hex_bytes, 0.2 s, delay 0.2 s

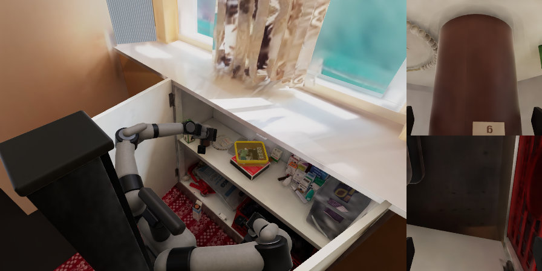R 240 1043 431, 3 100 3, 71 -4 70, 89. L 20 855 951, 11 75 65, -99 1 16, 87. Camera 934, 1 67 74, 100 -1 0

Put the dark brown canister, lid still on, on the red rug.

8008008008008008000328137FB7F480C8227EB07A
